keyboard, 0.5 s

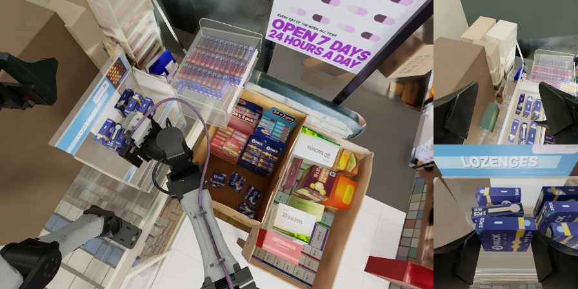R -239 636 222, -90 12 42, 43 1 90, 68. L -322 353 260, 10 8 99, 100 0 -10, 87. Camera 1228, 0 95 30, 100 0 0

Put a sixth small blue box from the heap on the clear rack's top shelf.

R> f2 x4
